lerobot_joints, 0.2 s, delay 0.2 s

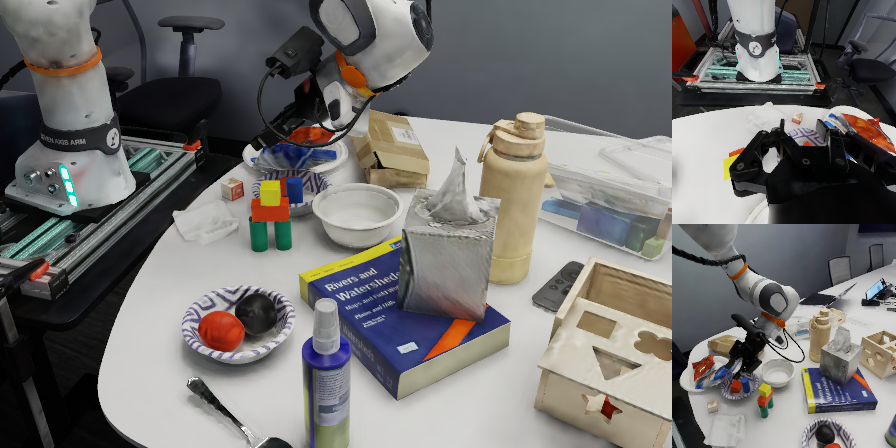R joints 26 17 -18 -130 16 95 -2, 289 98 152, -78 10 -62, 6 99 8, 59. Camera 689 -820 577, -24 82 -52, 96 28 0
{"j1.pos": 26.3, "j2.pos": 17.0, "j3.pos": -18.1, "j4.pos": -130.1, "j5.pos": 16.2, "j6.pos": 95.2, "j7.pos": -2.3, "grip.pos": 67}

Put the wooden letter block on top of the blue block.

{"j1.pos": 31.6, "j2.pos": -0.1, "j3.pos": -15.1, "j4.pos": -145.6, "j5.pos": 6.1, "j6.pos": 106.4, "j7.pos": -7.6, "grip.pos": 70}
